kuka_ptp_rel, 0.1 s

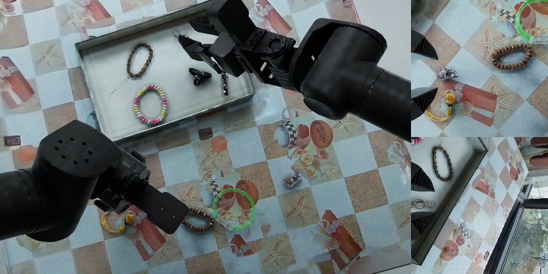R joints -45 -28 65 -76 -50 26 -1, 588 -30 72, 60 51 -61, 65 -76 0, 28. L joints -95 36 -135 -112 4 24 -44, 343 144 42, -3 -2 -100, -64 77 0, 38. Camera 196 48 1018, 21 -5 -98, -26 -97 0

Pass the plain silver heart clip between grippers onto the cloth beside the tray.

R: PTP_REL {A1 -0.03, A2 0.02, A3 0.00, A4 0.09, A5 0.02, A6 -0.02, A7 0.04}
R: GRIP(28.3)
L: GRIP(39.4)
